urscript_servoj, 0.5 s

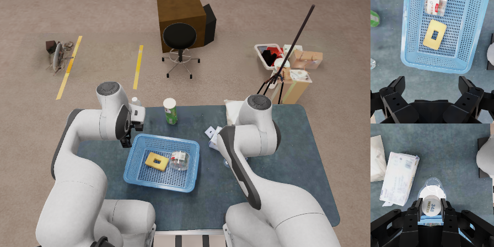R joints 4 -51 6 -160 5 108 60, 280 -197 303, 0 0 -100, -99 16 0, 29. L joints 0 -42 1 -154 1 113 45, 326 256 304, 0 0 -100, -100 0 0, 85. Camera -107 14 1174, 50 1 -87, 1 -100 0
servoj([0.0685, -0.8887, 0.1016, -2.7839, 0.0824, 1.8907, 1.0556]) # right
rq_move(168) # right
servoj([-0.0070, -0.7267, 0.0179, -2.6923, 0.0181, 1.9690, 0.7830]) # left
rq_move(0) # left

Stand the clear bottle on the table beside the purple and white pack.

servoj([0.0183, -0.7445, 0.0358, -2.9830, 0.0302, 2.2374, 0.9723]) # right
rq_move(253) # right
